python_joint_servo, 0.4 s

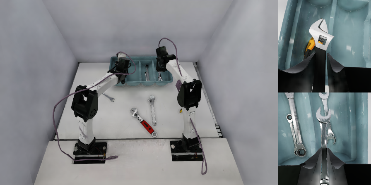R joints 17 130 123 -47 14 18, 539 -176 138, 62 -8 -78, -10 -99 2, 11. L joints -28 117 94 -13 -30 -19, 522 114 155, 86 12 -51, 13 -99 -1, 23. Camera -109 9 852, 53 -2 -85, -2 -100 1
right.servo_j([0.295, 2.265, 2.141, -0.820, 0.251, 0.307])
right.gripper.move(0.011)
left.servo_j([-0.491, 2.036, 1.637, -0.230, -0.528, -0.334])
left.gripper.move(0.023)

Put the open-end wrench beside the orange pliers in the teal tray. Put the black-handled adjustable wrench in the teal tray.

right.servo_j([0.208, 2.418, 2.287, -0.691, 0.092, 0.099])
right.gripper.move(0.000)
left.servo_j([-0.508, 2.289, 2.054, -0.276, -0.430, -0.242])
left.gripper.move(0.000)
